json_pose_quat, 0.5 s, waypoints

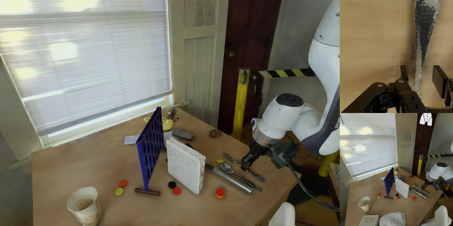R 413 -106 21, 24 -11 -97, 44 90 0, 35. Camera 425 524 587, 41 -78 -47, -90 -44 -6
{"arm": {"position": [0.413, -0.106, 0.021], "rotation": [0.129, 0.223, 0.966, -0.030], "gripper": 0.035}}

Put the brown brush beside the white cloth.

{"arm": {"position": [0.412, -0.111, 0.058], "rotation": [0.122, 0.190, 0.974, -0.031]}}
